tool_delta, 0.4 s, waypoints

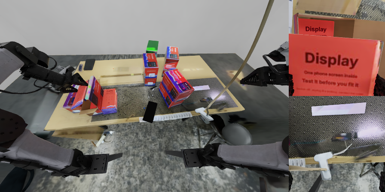R 475 249 242, -5 89 46, 100 2 6, 94. L -365 375 300, 39 89 24, 87 -44 22, 82. Camera 546, 1 84 54, 100 -2 0

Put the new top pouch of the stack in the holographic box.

R500500500 L506500518491501497478
